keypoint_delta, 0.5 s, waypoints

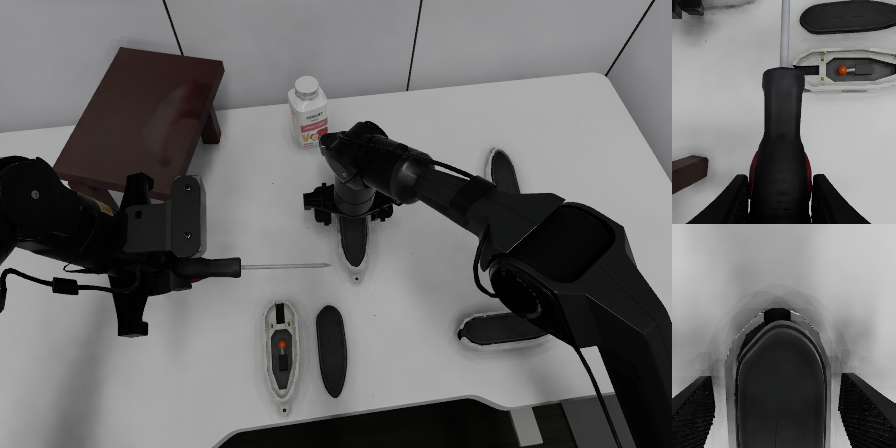R 24 665 422, -2 97 23, 100 0 7, 64. L -174 494 243, 29 93 22, 9 20 -98, 32. Camera 693, 0 86 52, 100 0 0

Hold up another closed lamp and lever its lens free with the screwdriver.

R496480503497499504496499509 L500500500499497514501503487
